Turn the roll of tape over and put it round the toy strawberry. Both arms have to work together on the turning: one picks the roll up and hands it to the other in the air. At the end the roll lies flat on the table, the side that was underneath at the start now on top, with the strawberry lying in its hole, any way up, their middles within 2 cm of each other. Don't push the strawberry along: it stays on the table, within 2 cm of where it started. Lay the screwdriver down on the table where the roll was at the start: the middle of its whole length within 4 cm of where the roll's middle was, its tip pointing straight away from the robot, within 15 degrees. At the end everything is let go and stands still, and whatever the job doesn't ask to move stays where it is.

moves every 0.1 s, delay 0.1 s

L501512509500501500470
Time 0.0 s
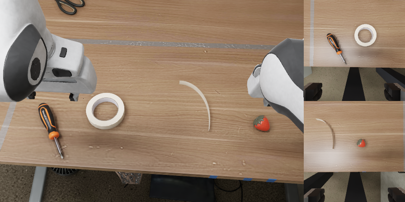C560 R575646332501600499600499495079e569559218 L451648338500600498600500494078e445558225

L502525517500502500470
L503537524500503500485
L503538521498503500507
L503543523497504500500
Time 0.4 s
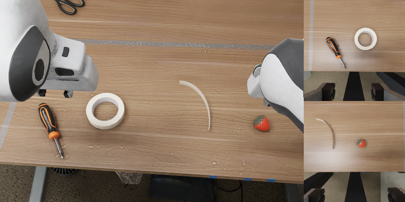C560 R575646332501600499600499495078e569559218 L451652342500600501600500494047e445557230

L504544525498505500500
L504546528498505500500
L504538524498505500500
L504540526498505500500
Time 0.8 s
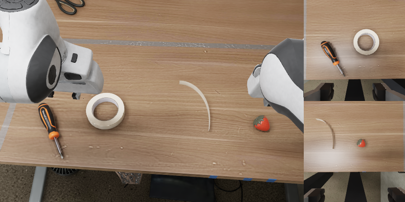C560 R575646332501600499600499495078e569559218 L452664348501600501600499490049e446553245

L504541528498505500500
L504545530498505500500
L503539526498504500500
L503542526498505501500
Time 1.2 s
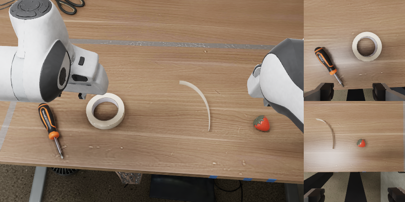C560 R575646332501600499600499495078e569559218 L453674355501600501599499487049e447553260

L503544527498505501500
L503546528498506501500
L503541524498505501500
L502540523498505500500
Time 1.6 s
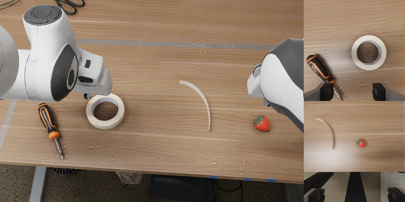C560 R575646332501600499600499495078e569559218 L454683360501600501599500485049e447554272

L502536520499505500500
L502532518499505500500
L502528515499504501500
L502524513499504501500
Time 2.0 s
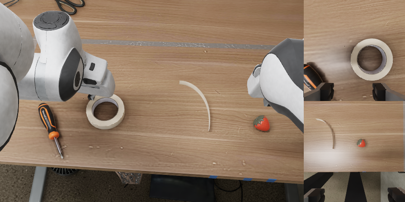C560 R575646332501600499600499495078e569559218 L455691365501600500598499482049e448557284

L502520511500504501500
L501518510500503500500
L501517508500503500500
L501516508499503500500
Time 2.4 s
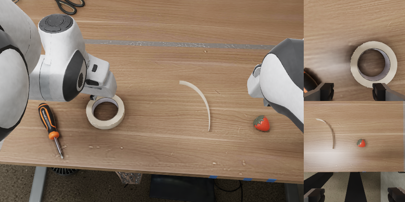C560 R575646332501600499600499495078e569559218 L455695367500600500598500480049e449560289

L501516508499503500500
L501514507
L500512506
L500510504
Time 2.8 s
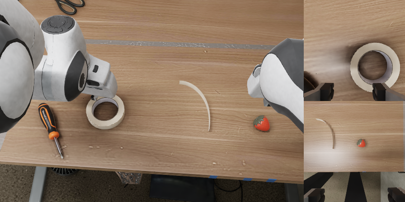C560 R575646332501600499600499495078e569559218 L455698368500600500598500479049e449561292

L500508503
L500507502
L500507502
L500506502
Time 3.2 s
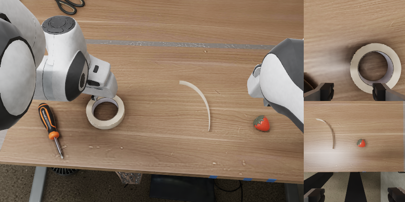C560 R575646332501600499600499495078e569559218 L455699369500600500598500478049e449561293

L500505502
L500503501
hold
hold
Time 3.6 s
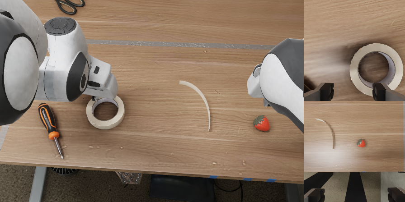C560 R575646332501600499600499495078e569559218 L456700369501600499597499478049e449562295

hold
hold
hold
hold
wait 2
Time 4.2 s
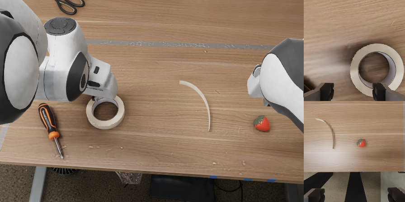C560 R575646332501600499600499495078e569559218 L455700369500600500597499477049e449563295

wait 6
L501514501
L502526502
L502531503
L502537502
L502537503
L502534505
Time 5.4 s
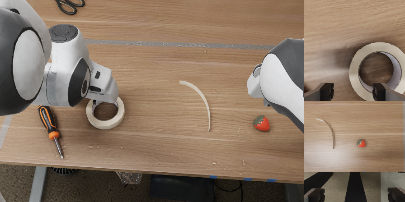C560 R575646332501600499600499495078e569559218 L456707369501600500597499477049e449565300

L502530506
L502526507
L502521506
L501519506
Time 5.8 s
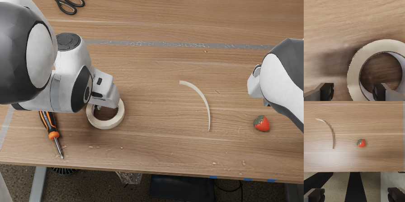C560 R575646332501600499600499495078e569559218 L456713369501600500597499477049e449569305

L501517505
L501518505
L501517504
L501517504
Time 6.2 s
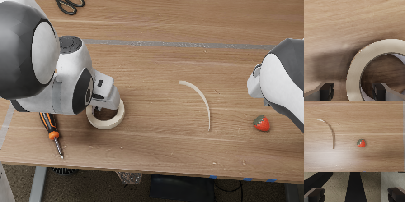C560 R575646332501600499600499495078e569559218 L456716369501600500597499477049e449571307

L501514504
L501512504
L501510504
L501508504
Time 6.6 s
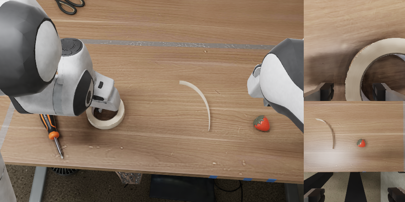C560 R575646332501600499600499495078e569559218 L456717369501600500597499477049e450572309

L501508504500499501460
L501508503500499501460
L501508503500499501467
L501507502500499501479
